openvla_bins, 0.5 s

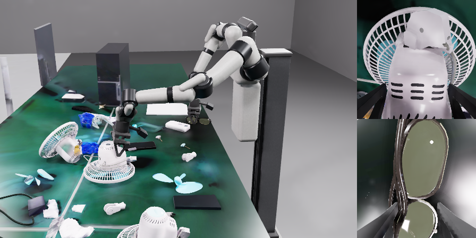R 91 10 2339, 2 94 34, -16 34 -93, 44. L -254 130 1715, -21 93 30, 25 35 -90, 73. Camera 824, 0 -94 -34

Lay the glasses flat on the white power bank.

126 91 117 128 128 129 111 129 92 117 128 128 126 92
